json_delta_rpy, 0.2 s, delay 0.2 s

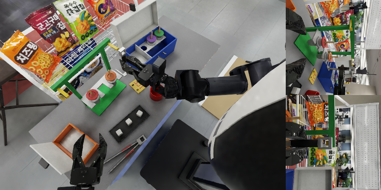R 526 -65 182, 100 0 -3, 0 -100 0, 16. L 408 252 135, 65 -74 -17, -75 -66 0, 61. Camera 197 207 704, 26 -33 -91, -79 -62 0

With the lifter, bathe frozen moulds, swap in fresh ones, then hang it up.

{"right": {"position": {"x": 5.2, "y": 0.2, "z": -0.4}, "grip": 0.00}, "left": {"grip": 0.64}}
